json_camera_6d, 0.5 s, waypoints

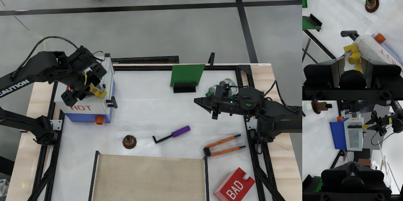R 175 2 899, -95 -15 27, -17 -48 -86, 0. L -206 -36 882, 36 25 90, -73 68 10, 28. Camera 1034, -1 -43 -90
{"right": {"position": [0.175, 0.002, 0.899], "rotation": [-0.261, 0.864, -0.430, -0.169, -0.479, -0.861], "gripper": 0.000}, "left": {"position": [-0.206, -0.036, 0.882], "rotation": [0.587, 0.686, -0.430, -0.725, 0.682, 0.097], "gripper": 0.028}}

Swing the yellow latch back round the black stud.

{"right": {"position": [0.175, 0.002, 0.899], "rotation": [-0.261, 0.864, -0.430, -0.168, -0.479, -0.861], "gripper": 0.000}, "left": {"position": [-0.193, -0.053, 0.889], "rotation": [0.763, 0.483, -0.430, -0.540, 0.842, -0.012], "gripper": 0.028}}
